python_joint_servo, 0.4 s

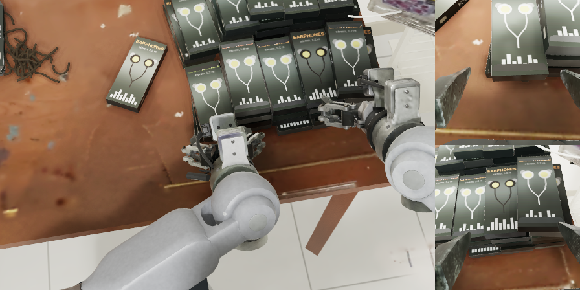R joints 0 30 -28 103 107 -39 49, 657 -277 187, 75 3 -67, 5 -100 0, 88. L joints 2 -82 40 -83 -96 21 -80, 656 -48 96, 75 4 -67, 6 -100 1, 88. Camera 181 16 1062, 42 -5 -91, -13 -99 0
right.servo_j([-0.005, 0.519, -0.484, 1.793, 1.862, -0.688, 0.854])
right.gripper.move(0.088)
left.servo_j([0.033, -1.439, 0.698, -1.455, -1.675, 0.372, -1.396])
left.gripper.move(0.088)

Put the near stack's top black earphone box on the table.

right.servo_j([0.108, 0.508, -0.627, 1.780, 1.895, -0.639, 0.837])
left.servo_j([-0.008, -1.458, 0.735, -1.409, -1.703, 0.348, -1.389])
